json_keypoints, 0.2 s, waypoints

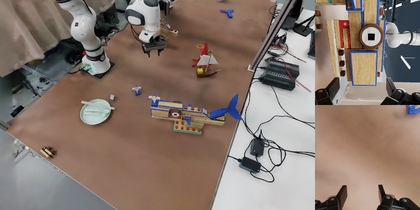R 373 -378 165, -6 12 -99, -77 -64 -3, 60. L 49 105 145, -24 -97 -1, 1 -1 100, 84. Camera 838 -1160 901, -28 50 -82, 88 48 -1
{"right": {"points": [380.0, -393.0, 284.4, 403.5, -353.0, 166.8, 342.4, -403.9, 164.2]}, "left": {"points": [77.4, 221.5, 145.8, 48.9, 104.6, 196.9, 48.2, 105.4, 93.4]}}

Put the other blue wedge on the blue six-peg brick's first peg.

{"right": {"points": [386.6, -436.2, 293.2, 412.0, -397.8, 175.4, 348.9, -446.3, 172.9]}, "left": {"points": [77.5, 221.5, 145.5, 48.9, 104.7, 196.9, 48.2, 105.4, 93.1]}}
